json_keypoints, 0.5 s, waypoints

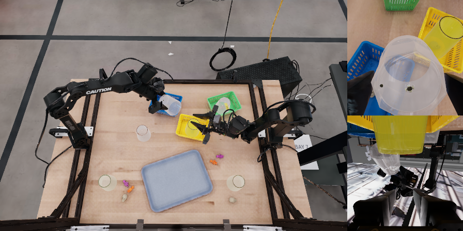R 69 -81 168, 32 95 3, -95 32 0, 30. L 165 53 154, -4 -68 -73, -98 -11 17, 68. Camera -302 16 1030, 41 0 -91, 0 -100 1
{"right": {"points": [30.4, -194.6, 163.6, 92.7, -89.0, 167.5, 44.9, -72.9, 167.5]}, "left": {"points": [170.7, 134.3, 241.6, 122.1, 47.6, 161.2, 208.5, 57.5, 146.7]}}

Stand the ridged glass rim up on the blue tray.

{"right": {"points": [30.5, -194.6, 163.4, 92.2, -88.8, 167.3, 45.6, -73.1, 167.4]}, "left": {"points": [150.3, 149.3, 212.5, 106.4, 45.9, 164.1, 153.4, 40.2, 157.2]}}
